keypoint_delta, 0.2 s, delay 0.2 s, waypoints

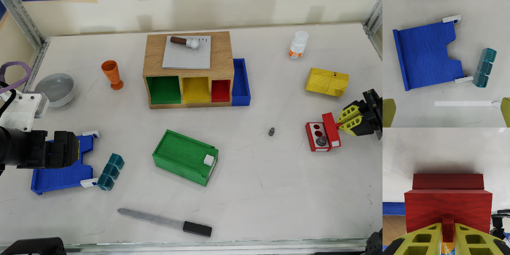R 339 555 353, -74 67 2, -2 1 -100, 9. L -303 438 238, -4 91 41, 100 4 0, 93. Camera 619, -4 84 54, 100 5 0

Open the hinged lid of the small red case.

R497506497492491513492490483 L500500500500501499500501498
